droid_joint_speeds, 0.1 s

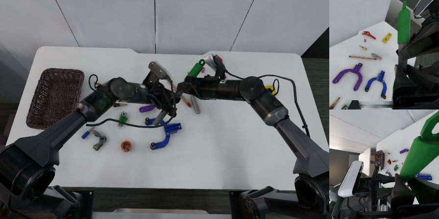R joints 19 85 -66 53 43 -6, 340 -66 303, 37 74 -56, 7 -63 -78, 22. L joints -35 95 -73 -50 39 44, 314 -36 284, 25 -75 -62, -78 -53 33, 21. Camera -9 15 903, 41 -3 -91, -1 -100 3

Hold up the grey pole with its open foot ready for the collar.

[0.01, 0.00, 0.00, -0.01, -0.01, 0.01, 1.00, 0.00, 0.00, 0.00, 0.00, 0.00, 0.00, 1.00]
